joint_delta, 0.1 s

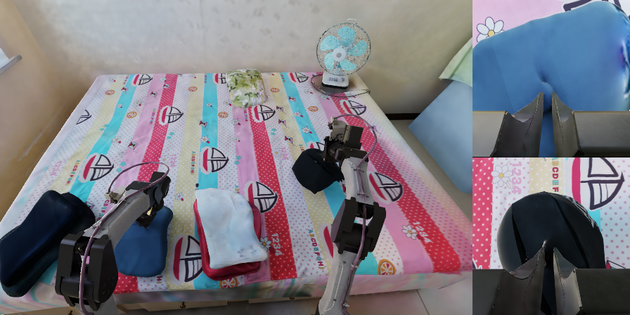R joints -20 131 124 -29 -18 -10, 593 -449 183, 82 2 -57, 1 -100 -3, 10. L joints -12 108 86 -64 -42 -80, 370 290 112, 19 65 -74, 94 -34 -7, 10. Camera -58 -37 894, 68 -4 -73, -7 -100 -1

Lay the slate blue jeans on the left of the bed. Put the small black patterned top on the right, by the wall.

R470596615582577564490 L477517465524449406490
